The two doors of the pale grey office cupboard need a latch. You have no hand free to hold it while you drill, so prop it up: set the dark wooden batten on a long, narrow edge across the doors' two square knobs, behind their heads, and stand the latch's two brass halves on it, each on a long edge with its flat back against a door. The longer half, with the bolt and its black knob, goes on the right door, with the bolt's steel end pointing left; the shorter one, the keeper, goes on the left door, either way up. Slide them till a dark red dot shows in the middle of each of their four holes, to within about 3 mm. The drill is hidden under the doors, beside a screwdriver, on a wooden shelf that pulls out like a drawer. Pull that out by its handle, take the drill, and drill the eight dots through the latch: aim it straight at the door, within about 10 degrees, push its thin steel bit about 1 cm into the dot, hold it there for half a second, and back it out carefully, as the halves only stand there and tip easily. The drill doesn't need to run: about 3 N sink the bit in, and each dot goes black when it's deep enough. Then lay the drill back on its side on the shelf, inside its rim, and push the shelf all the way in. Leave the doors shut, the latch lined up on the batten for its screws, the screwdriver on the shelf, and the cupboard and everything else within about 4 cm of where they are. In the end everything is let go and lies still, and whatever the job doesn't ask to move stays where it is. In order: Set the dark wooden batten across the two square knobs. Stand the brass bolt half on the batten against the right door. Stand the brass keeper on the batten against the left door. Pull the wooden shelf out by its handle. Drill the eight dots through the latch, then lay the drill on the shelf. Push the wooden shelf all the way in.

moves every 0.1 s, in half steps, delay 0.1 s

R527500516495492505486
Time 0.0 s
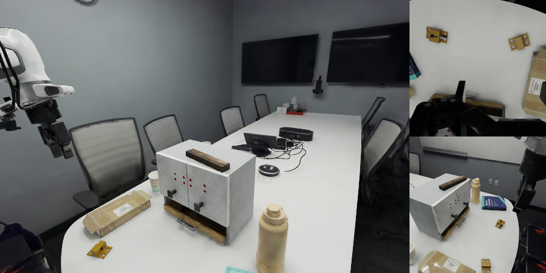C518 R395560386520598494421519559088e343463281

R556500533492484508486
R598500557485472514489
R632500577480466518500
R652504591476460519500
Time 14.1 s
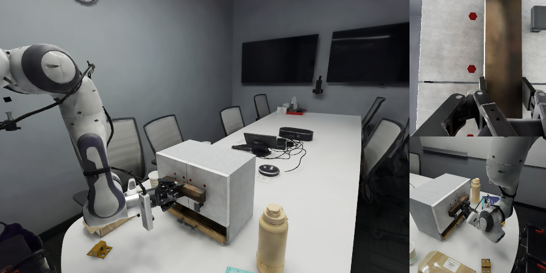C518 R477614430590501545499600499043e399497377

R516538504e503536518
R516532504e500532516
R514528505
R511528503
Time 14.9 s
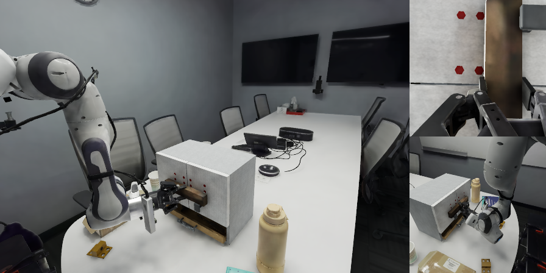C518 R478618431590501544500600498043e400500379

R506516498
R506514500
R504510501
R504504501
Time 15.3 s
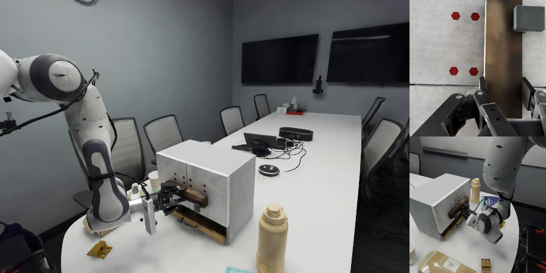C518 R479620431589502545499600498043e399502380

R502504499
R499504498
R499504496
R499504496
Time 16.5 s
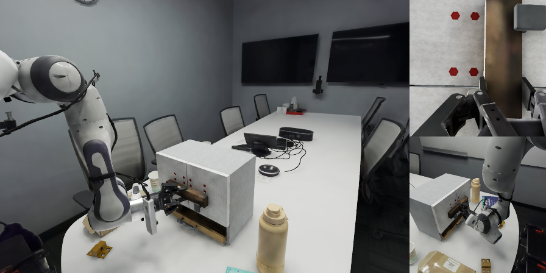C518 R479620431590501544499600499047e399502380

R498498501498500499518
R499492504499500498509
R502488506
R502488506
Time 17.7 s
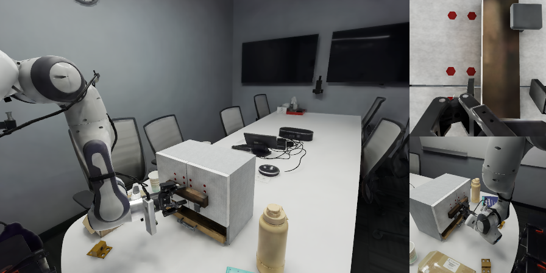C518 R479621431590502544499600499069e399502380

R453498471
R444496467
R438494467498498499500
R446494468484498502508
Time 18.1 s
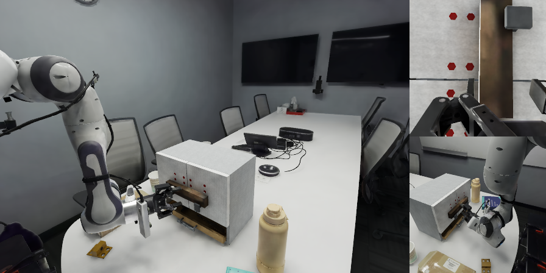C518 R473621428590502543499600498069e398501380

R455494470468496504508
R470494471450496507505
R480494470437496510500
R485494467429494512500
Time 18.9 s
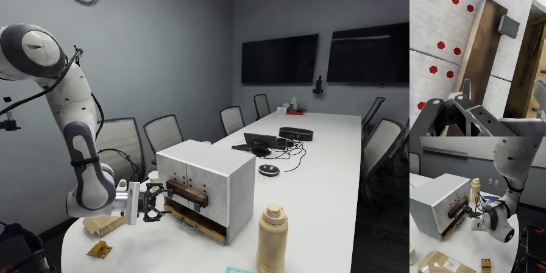C518 R466623421587531539494585447077e394487373

R487508443428486517500
R488512437428484519500
R489516433429482521500
R491520426432480524500
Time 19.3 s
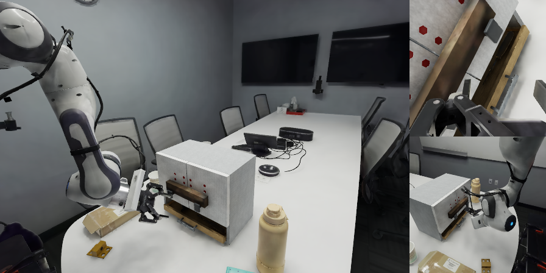C518 R464625414581551530493559419077e394480367

R494522421432478526500
R496526414435476529500
R501530409438474531500
R504534404441470536500
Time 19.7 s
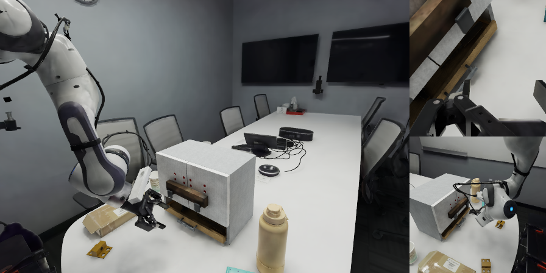C518 R463629402570569517498526404077e395477364

R508538397444468539500
R513544391449466542500
R515552384454464545500
R519560381459462548500e578558507
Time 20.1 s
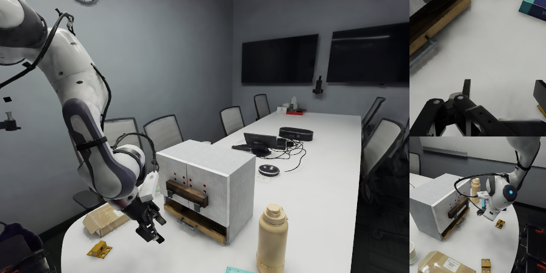C518 R462633387554584506512499401077e399477362

R520566379462458551500
R521566381467456554500
R522566385471452557500
R519562400482448556500
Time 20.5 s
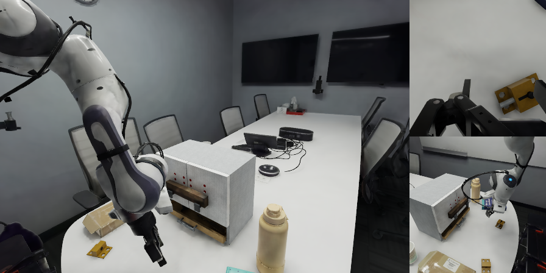C518 R464640369531595498534487407077e410484359

R517560413488446557500
R512558441498450546500
R507554463503456536500
R502554485504470524500e556570477
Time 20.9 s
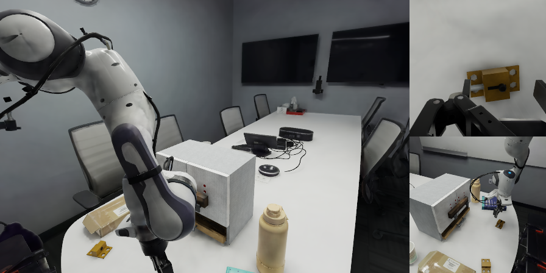C518 R466646356508600498559494419077e425493352

R497552497502482516500e535560499
R494544502501490510500
R494536502498496507500
R495524497498498507500
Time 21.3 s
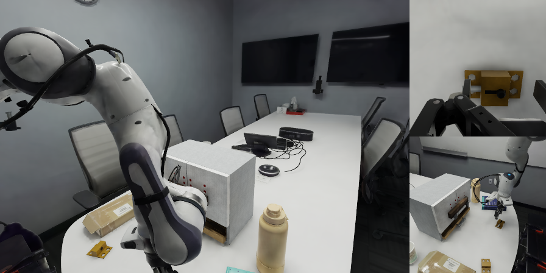C518 R466651356502600501567499425077e431500348

R497516497
R497510497
R497510497
R497510495
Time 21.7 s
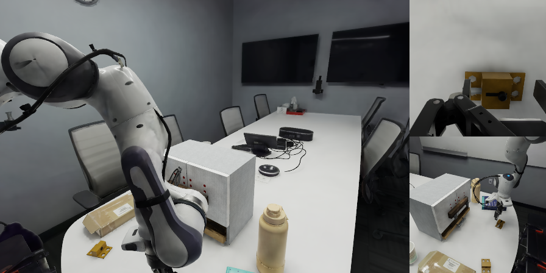C518 R466653356502600501567500426077e432501348

R497510495
R498508492
R500504494
R501500496
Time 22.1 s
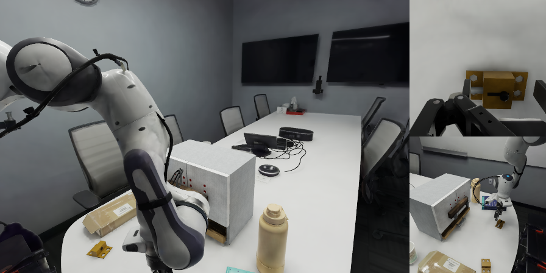C518 R466654356500600501567501426077e433503349

hold
hold
hold
hold
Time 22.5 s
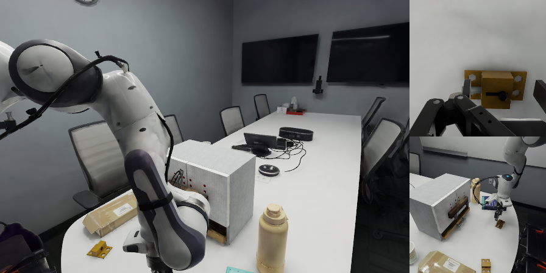C518 R466654355499600500567501426077e433504349

hold
R500504500
R500512500
R500530500
R500548500
R499560498
R501566498
R499560498
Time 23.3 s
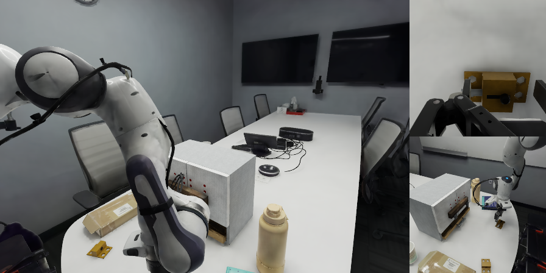C518 R465658355499600499567500426077e434507350

R497552497
R499540496
R501530498
R504520501
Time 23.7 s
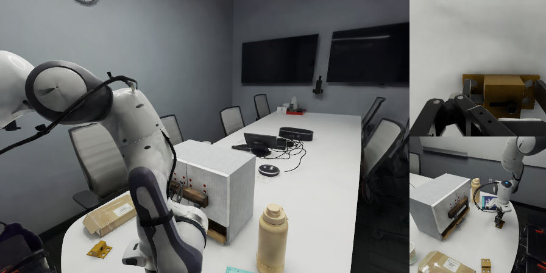C518 R463665353498600498566500425077e435511350

R507514504503498495500
R508510506503498495500
R506508507503498495500
R506508507
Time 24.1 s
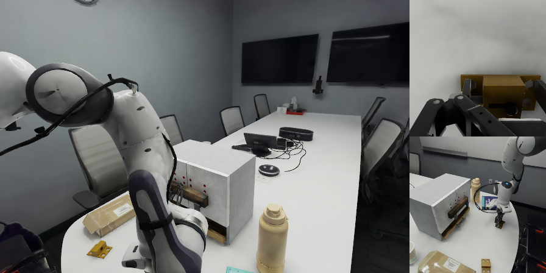C518 R463666353498600498566500425077e436512349

R505508505
R503506503
R500504500
R499502496
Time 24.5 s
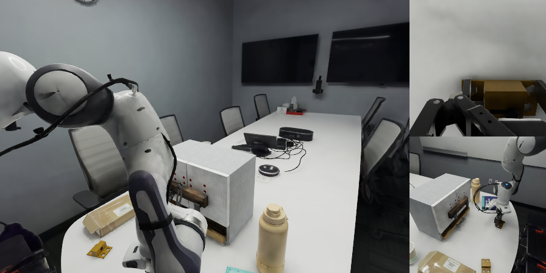C518 R464667354500600499567499426077e436512349

R497500497
R497500497
hold
hold
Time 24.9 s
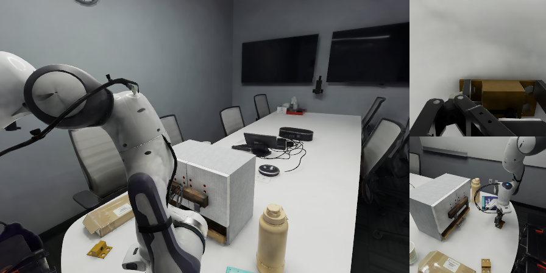C518 R464667353500600500567500426077e437512348

hold
hold
hold
hold
R500498500500500500460
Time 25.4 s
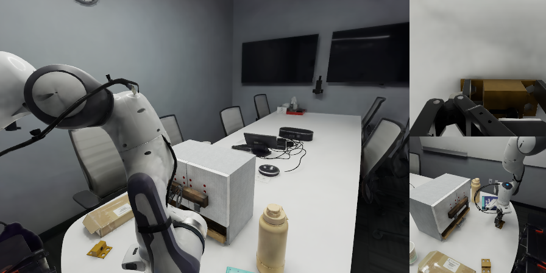C518 R464667354500600500567500426077e437512348

R500498500500500500460
R500498500500500500460
R500498500500500500460
R501500498500498500460
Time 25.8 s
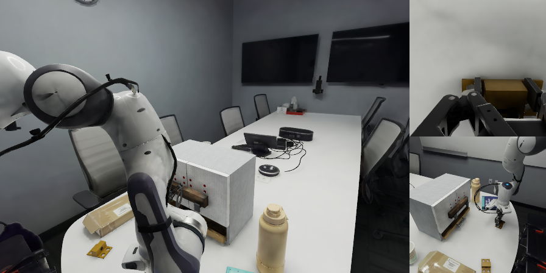C518 R464667354500600500567500426050e437512348

R499502496500498500460
R499502496500500500460
R499502496500500500460
R499502496
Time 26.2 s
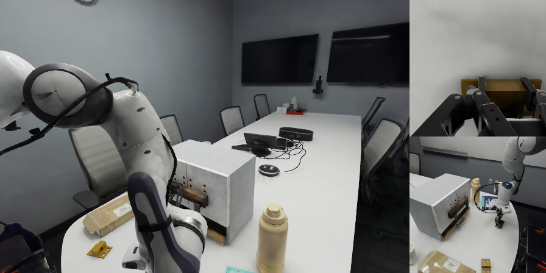C518 R464667354500600500567500426046e436511348

R499502496
R499502496
R499502496
R499490496
R499476496
R503446510499504496490
R507414525498508494490
R516382562496518485490
R523356595496526476490
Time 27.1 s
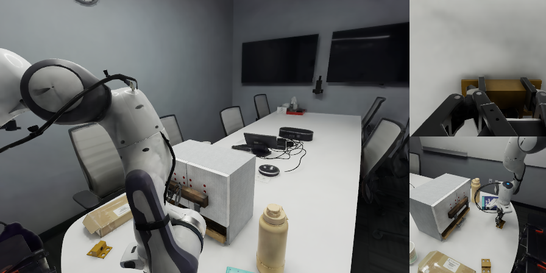C518 R464664353501600499566499425046e434509349

R520344623498530468490
R511342638499532465490
R503350629503530462490
R501360614504528460490
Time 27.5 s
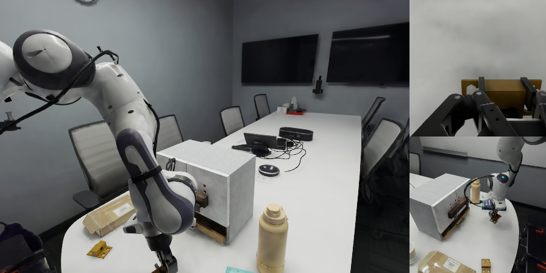C518 R468647368516599495555487418046e419498363

R498370596507526457490
R501376582511522454490
R496380573513518453490
R493382570514514451490
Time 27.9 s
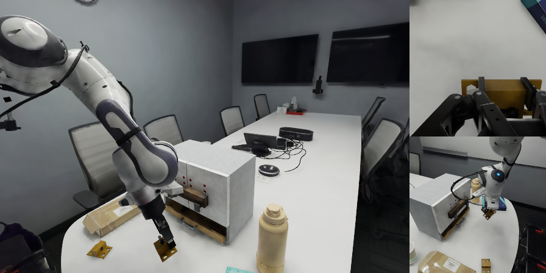C518 R469632380536593493543477413046e395491375

R488384567517510448490
R487386568519506445490
R483390562522502441490
R482392558523498436490
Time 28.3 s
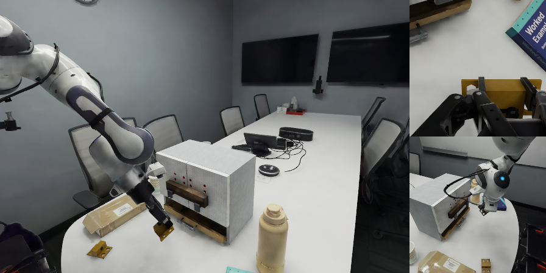C518 R467619388558581496534471411046e371487379

R483396554526490431490e308510476
R483396552528484426490e315518463
R485400547533478427490
R486402543535474429490
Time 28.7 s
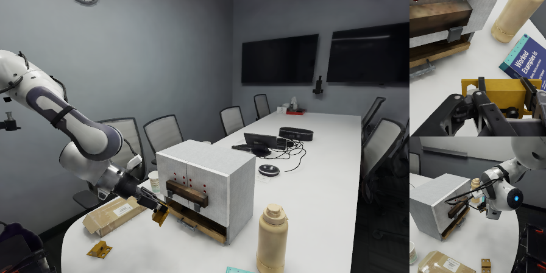C518 R464608393581558506530469410046e346489377

R493408543538466432490
R496418549539460436490
R506434556544452445490
R517446566544446454490
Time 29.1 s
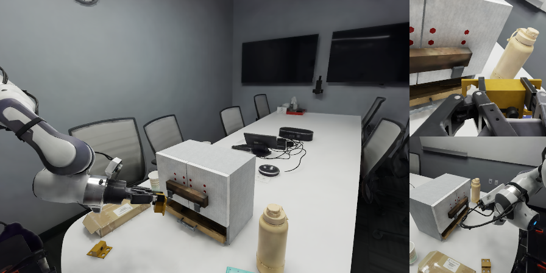C518 R463598394593526526534470411046e331494374

R542462582546438470490
R561476594547432482490
R587494605544432501490e580632587
R605508611539436517490e613630584
